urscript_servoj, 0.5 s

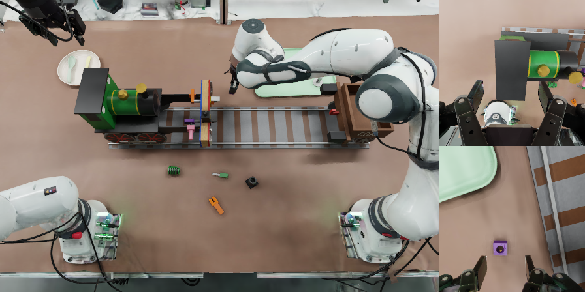R joints 23 46 20 -86 -14 137 152, 552 -32 69, 3 14 -99, -97 24 0, 50. L joints 18 -22 -24 -114 -8 95 -4, 444 452 457, 0 0 -100, 3 -100 0, 70. Camera -92 21 1039, 35 1 -94, 0 -100 -1
servoj([0.4053, 0.8011, 0.3575, -1.5065, -0.2466, 2.3902, 2.6476]) # right
rq_move(105) # right
servoj([0.3107, -0.3860, -0.4155, -1.9954, -0.1432, 1.6602, -0.0782]) # left
rq_move(46) # left

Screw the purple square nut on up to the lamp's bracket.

servoj([0.5209, 0.9281, 0.2635, -1.2855, -0.2571, 2.2370, 2.6886]) # right
rq_move(107) # right
